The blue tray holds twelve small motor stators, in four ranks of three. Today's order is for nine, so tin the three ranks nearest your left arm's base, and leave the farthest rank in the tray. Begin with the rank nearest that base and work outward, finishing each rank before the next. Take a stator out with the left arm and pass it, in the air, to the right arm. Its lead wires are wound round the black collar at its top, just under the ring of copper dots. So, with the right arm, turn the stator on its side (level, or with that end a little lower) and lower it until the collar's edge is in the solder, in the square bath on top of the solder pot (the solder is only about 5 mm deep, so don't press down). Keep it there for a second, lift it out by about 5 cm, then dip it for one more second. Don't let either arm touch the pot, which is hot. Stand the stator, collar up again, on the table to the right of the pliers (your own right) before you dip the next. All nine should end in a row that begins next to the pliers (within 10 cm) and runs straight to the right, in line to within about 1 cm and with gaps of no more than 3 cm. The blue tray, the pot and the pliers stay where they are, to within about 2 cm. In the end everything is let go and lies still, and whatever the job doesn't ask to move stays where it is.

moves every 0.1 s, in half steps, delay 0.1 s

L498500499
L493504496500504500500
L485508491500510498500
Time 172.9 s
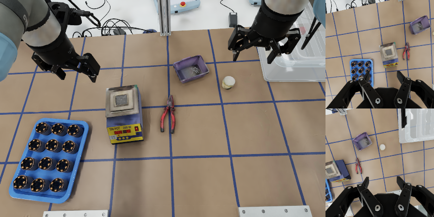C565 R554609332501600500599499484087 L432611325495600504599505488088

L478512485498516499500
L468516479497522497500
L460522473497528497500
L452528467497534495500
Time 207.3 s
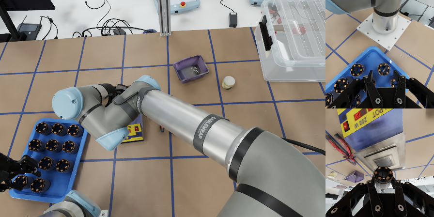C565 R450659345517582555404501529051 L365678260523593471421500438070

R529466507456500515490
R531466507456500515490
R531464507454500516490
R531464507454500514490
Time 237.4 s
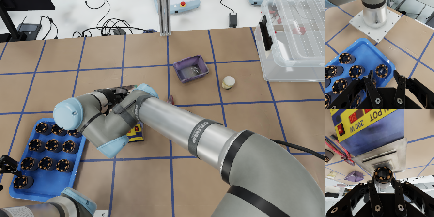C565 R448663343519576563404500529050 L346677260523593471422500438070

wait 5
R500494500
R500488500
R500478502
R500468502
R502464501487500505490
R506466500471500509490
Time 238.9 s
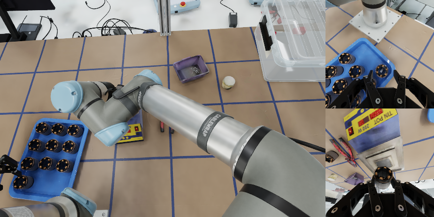C565 R449659343515587548404501529050 L346677260523593471422500438070

R516470496441502519490
R516470496441502519490
R516470496441502519490
R516470496439500519490
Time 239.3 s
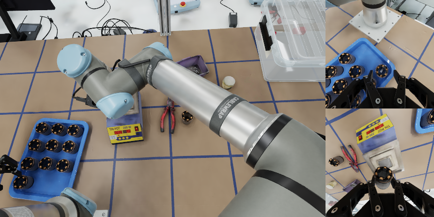C565 R451656342508597525404501529050 L346677260523593471422500438070

R516474496439500519490
R516474496439500519490
R516474498439500519490
R516474498439502519490
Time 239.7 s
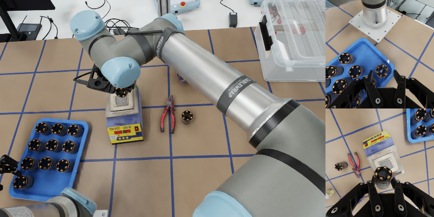C565 R452653341501600499404501529050 L346677260523593471422500438070

R516474498439502519490
R516472498439502519490
R512478499454502516490
R508484500468500512490
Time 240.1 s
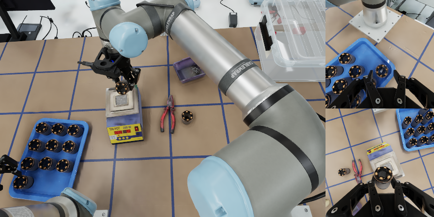C565 R454650341493596474404501529050 L346677260523593471422500438070

R504490501483500506490
R502496501491500504490
hold
hold
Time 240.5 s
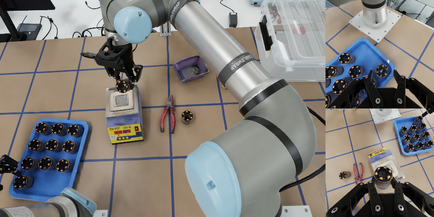C565 R455649341491594467404500529050 L346677260523593471422500438070

R503502503
R515508509499506502490
R529516515495514505490
R549528523492522508490
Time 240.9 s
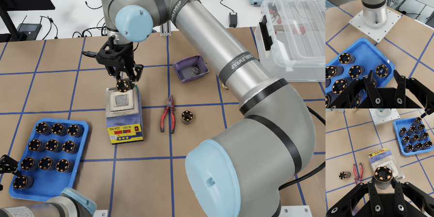C565 R456650342489593466405500530050 L346677260523593471422500438070

R571536530488530511490
R593546532485540514490
R614554533482546517490
R631562529478554520490
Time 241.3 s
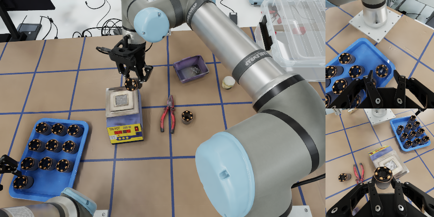C565 R463654345482591463409498540050 L346677260523593471422500438070

R644566524477560524490
R656570512476566527490
R665570500474570529490
R667568485475574531490
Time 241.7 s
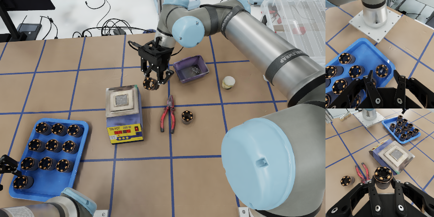C565 R482663348461584462424494564050 L346677260523593471422500438070

R668564470473574533490
R664560455476576535490
R654552441476576537490
R643544429478574536490
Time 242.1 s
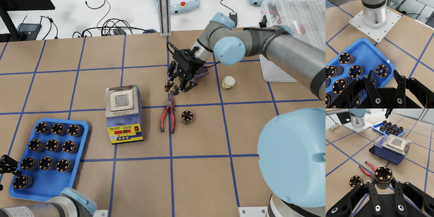C565 R500670346442574467445493583050 L346677260523593471422500438070

R628536420480572536490
R615528415482568535490
R598522414484564533490
R582514417487558530490
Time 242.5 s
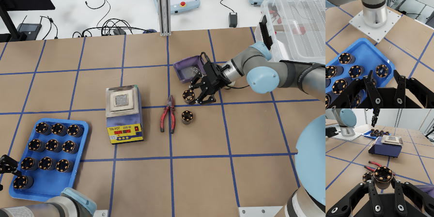C565 R516675338423561482473495596050 L346677260523593471422500438070

R567510421488552528490
R551504432491544523490
R537502443492536518490
R524500457495526514490
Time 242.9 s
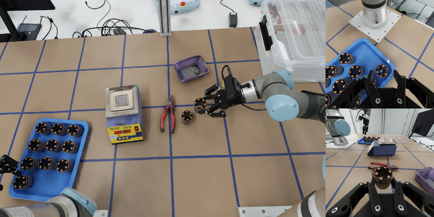C565 R525676329414551497496499600050 L346677260523593471422500438070

R515500469498516509490
R508500482499508504490
R503500489
R500500492
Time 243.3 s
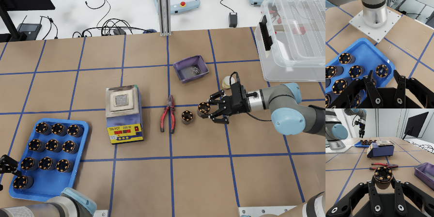C565 R528676325412547504505500600050 L346677260523593471422500438070

R499500494
R499500494
R499500496
hold
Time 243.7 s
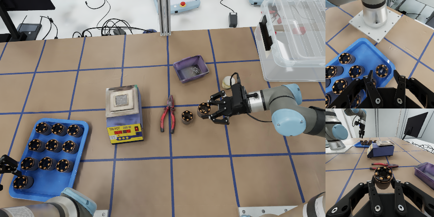C565 R528676324412547504505500600050 L346677260523593471422500438070

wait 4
R498506500
R498512500
R498522500 L500508500
R500532500 L502516500
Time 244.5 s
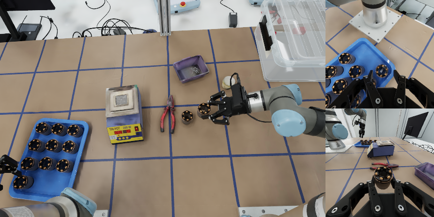C565 R528677324412547504505500600050 L346677260523593471422500438070

R500538500 L502524500
R500542500 L504528499
R500544500 L506530499
R500546500 L505532497
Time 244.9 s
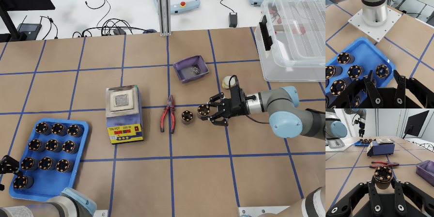C565 R528681324412547504505500600050 L346680260523593471422500438070

R500546500 L505532497
R500546500 L505532497
R500546500 L505530497
R500546500 L504530499
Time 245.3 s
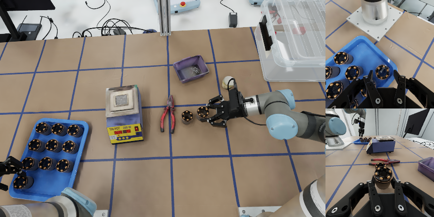C565 R528687324412547504505500600050 L347684260523593471422500438070

R500542500 L504526499
R500538498 L504522499
R500530498 L504516499
R500524498 L502512500
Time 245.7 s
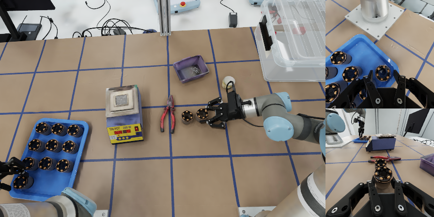C565 R528691324412547504505500600050 L347686260523593471422500438070

R500518500 L502508500500500498460
R500512500 L502506500500500498460
R500508500 L502504500500500498460
R500506500
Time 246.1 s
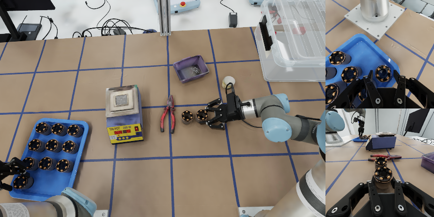C565 R528693324412547504505500600050 L347687259523593471422500438054

R500504500500500500522 L500502500500500500460
R500502500500500500522 L500502500500500500460
R500500500500502500522 L500496500500500500460
R500500500500502500522 L500492500500500500460
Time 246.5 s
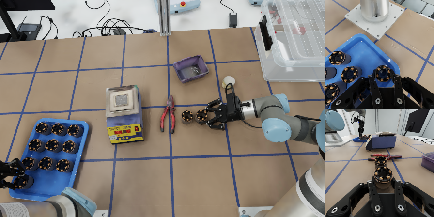C565 R528694324412547504505500600050 L347687259523593471422500438050

R500494500500500500522 L500482500
R502490500500500500505 L502474500
R504480499 L498466500
R506470500 L498462500
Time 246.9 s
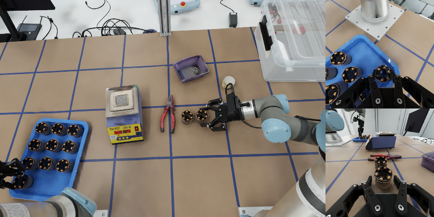C565 R528694324412547504505500600072 L348686259524593470422500438050

R508462500 L498460500
R508458500 L498458500
R509454502 L498458500
R509454502 L498458500
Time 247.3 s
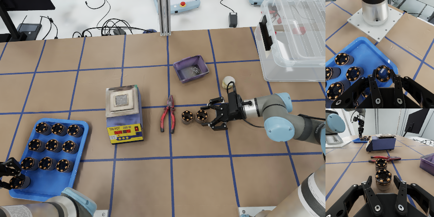C565 R529689324412547504505500600072 L348681259524593470422500438050

R509454502 L498460500
R509454502 L498460500
R509452502 L500460500
R511452501 L500458500
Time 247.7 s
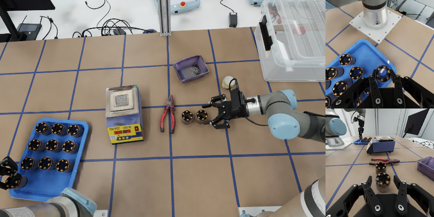C565 R529684324412547504505500600072 L348677259524593470422500438050

R509458502 L500460500
R508462500 L498460500
R506472500 L498470500
R504482501 L498480500
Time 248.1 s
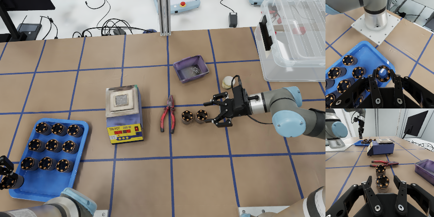C565 R530679324412547504505500600072 L348672259524593470422500438050

R502488501 L498488500
R502494501 L498492500
R502496501 L498494500
R502496501 L498496500
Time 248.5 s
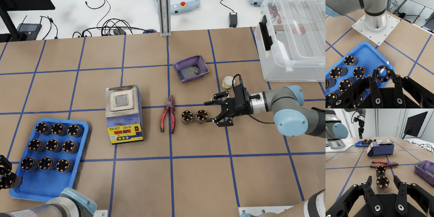C565 R530678324412547504505500600072 L348671259524593470422500438050

hold
hold
hold
hold
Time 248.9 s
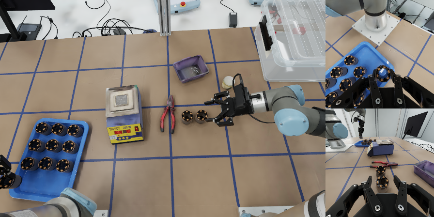C565 R531678324412547504505500600072 L348671259523593471422500438050

L507500502500498500490
L523496517503492497490
L550492535505484495490
L585484559508472492490
L621474581509462487490
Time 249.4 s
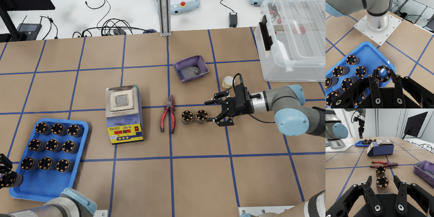C565 R531678324412547504505500600072 L351670262526593473424502435050

L654462597510450481490
L686450608508442475490
L712436612507434469490
L732422611501428463490
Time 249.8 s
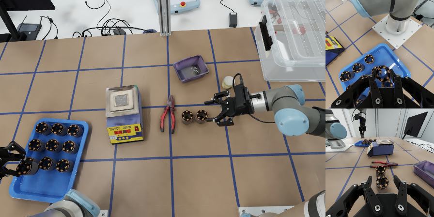C565 R531678324412547504505500600072 L367666272535592482437509423050

L683436582499444469490
L690426576494442467490
L696416566488442462490
L712402564483438457490
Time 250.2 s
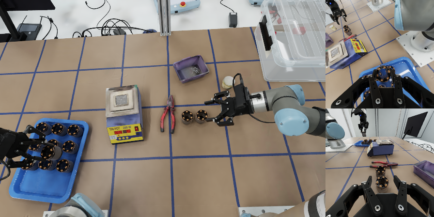C565 R531678324412547504505500600072 L394657285553585495464516408050

L720392556478436452490
L714390547473438451490
L695392536471444452490
L669402526471452458490
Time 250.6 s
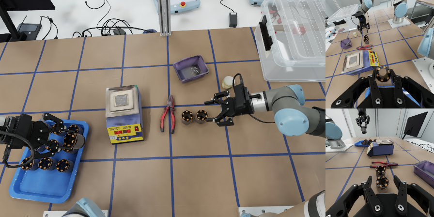C565 R531678324412547504505500600072 L416646291566575503489513401050

L636418517474462463490
L599438510479474472490
L565460504487484483490
L538476503491490490490
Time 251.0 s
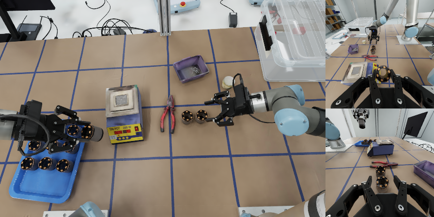C565 R531678324412547504505500600072 L434635293576564508507503400050

L519488501497496495490
L511494501
L504498501
hold
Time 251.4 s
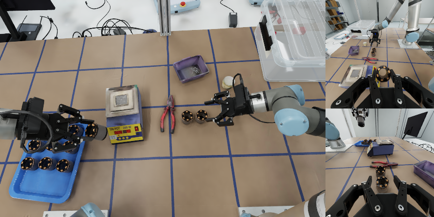C565 R531678324412547504505500600072 L437633293578562508510500401050

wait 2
R494500500
R479496499497496495500
R454488497493490489500
R425480496489482482500
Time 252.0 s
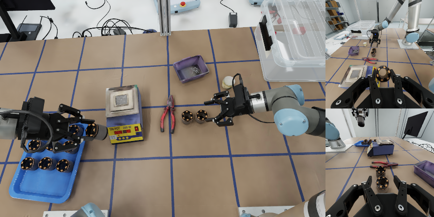C565 R530678324412548504504500600072 L437633293578561508510500401050

R395466493487478472500
R365452488487474466500
R337438483487474458500
R310420475493474454500
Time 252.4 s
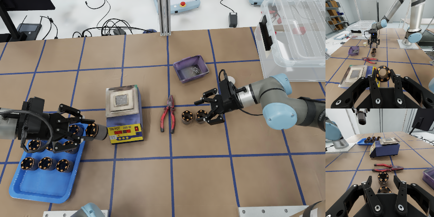C565 R519675323417556493496506600072 L437633294578561508510500401050

R289402464496476451500
R273384450502482452500
R322404456503488464500
R315392443508492465500
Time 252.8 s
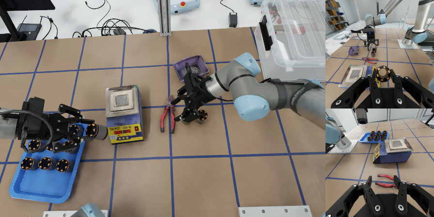C565 R495665319431571483487511599072 L437633293578562508510500401050

R312380432511496470500
R299362414515498471500
R342386428514500480500
R343380418516502483500
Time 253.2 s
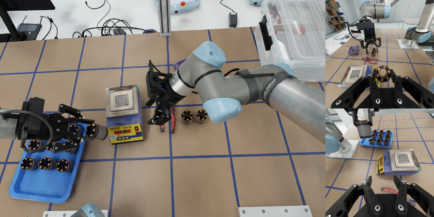C565 R470649310443581485486509599072 L437633293578562508510500401050

R352380413516504488500
R360378409516506492500
R375386414515506494500
R406410431512504497500
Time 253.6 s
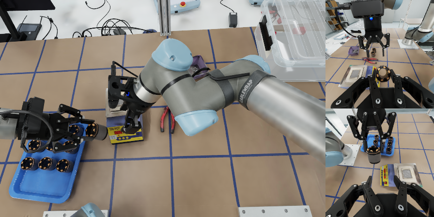C565 R453636300447584491488503599072 L437633293578562508510500401050

R438438452508504498500
R464460472
R480478486
R490486494
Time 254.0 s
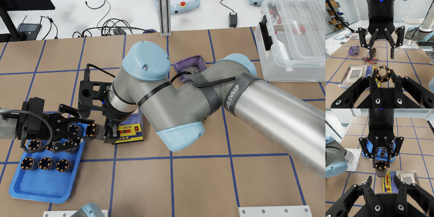C565 R446630295448585494489501599072 L437633293578562508510500401050

R495490497
R498494500
R498494500
hold
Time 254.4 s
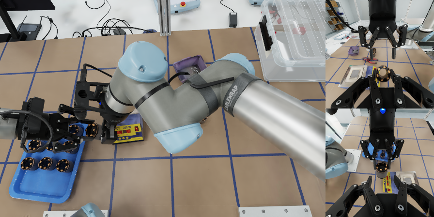C565 R445629294448585494490501599072 L437633293578562508510500401050

hold
hold
hold
hold
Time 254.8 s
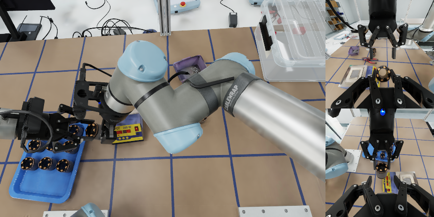C565 R445628294448585495490500599072 L437633293578562508510500401050

hold
R496512499
R489520499
R483530498
R478540495
R476546496
R474548496
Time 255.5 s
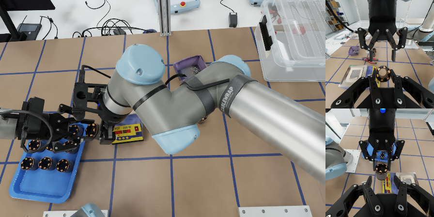C565 R443631294447585495490500599072 L437633293578562508510500401050

R474548496
R476546496
R478540495
R483536496
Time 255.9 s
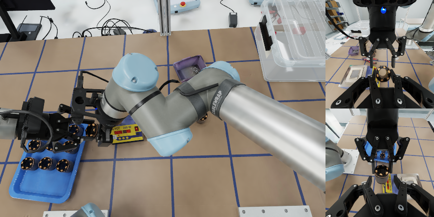C565 R440635294447585495490500599072 L437633293578562508510500401050

R484532496
R487528497
R489524497
R493520498
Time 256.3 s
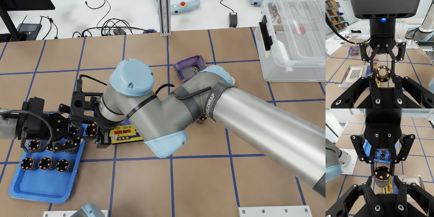C565 R438638294447585495490500599072 L437633293578562508510500401050

R495516497
R498512499498500500460
R498510499498500500460
R500508498498500500460
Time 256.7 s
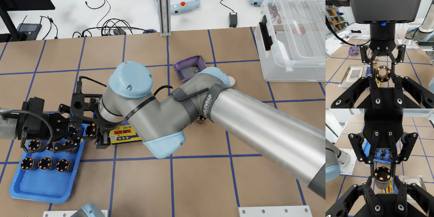C565 R437640294447585495490500599072 L437633293578562508510500401050

R500506498
R500506500500500500460
R502504500500500500460
R502504500500500500460 L502500500500500500521
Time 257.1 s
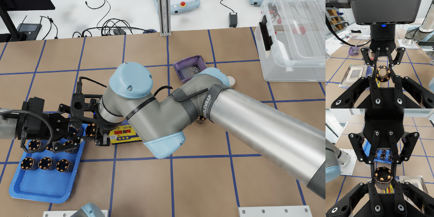C565 R437640293447585494490500599050 L437633294578562508510500401050

R502504500500500498460 L502500500500500500521
R506498500 L496492499500500500521
R511490501 L489486499500500500521
R515480502 L481478497500500500516
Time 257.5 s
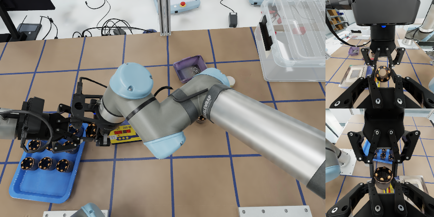C565 R437641293447585494490500599050 L437633293578561508510500401062

R519466503 L474472496
R522458505 L470468497
R522454505 L468466496
R517462504 L475474498
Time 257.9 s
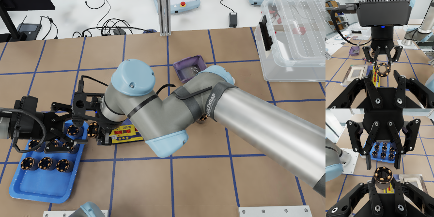C565 R439638293448585494490501599050 L435630293579561508510500401070

R511472503 L483482498
R507480502 L489490499
R502486501 L494494500
R502490501 L496498499
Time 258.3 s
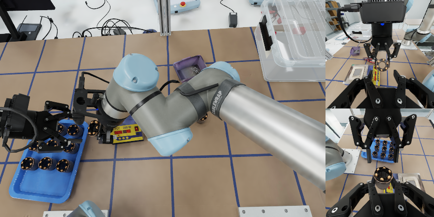C565 R441636294448585494490501599050 L432627293578561508510500401070

R500490502 L498498500
R500492502
R500494502
hold
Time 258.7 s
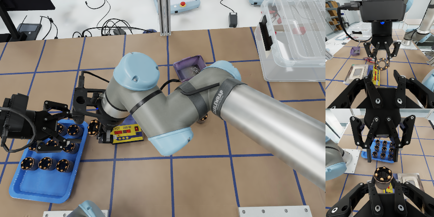C565 R441634294448585494490500599050 L432627293578562508510500401070

hold
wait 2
L495510497500504502500
L479538491505514511500
L451578479512532524500
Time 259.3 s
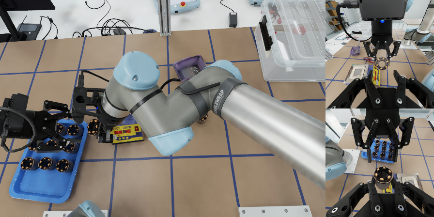C565 R441634294448585494490500599050 L432628293578562508509501400070

L419622467519552536500
L387660454526572547500
L358688443528590555500
L333700435527602557500
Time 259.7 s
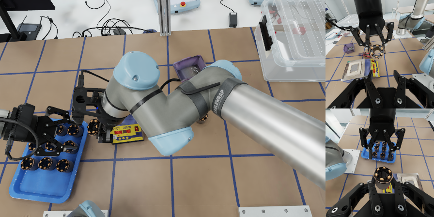C565 R441634294448585494490500599050 L422643289568574497486509401070

L365656447519582545500
L356648445515584544500
L354636446508582541500
L352628444506584542500
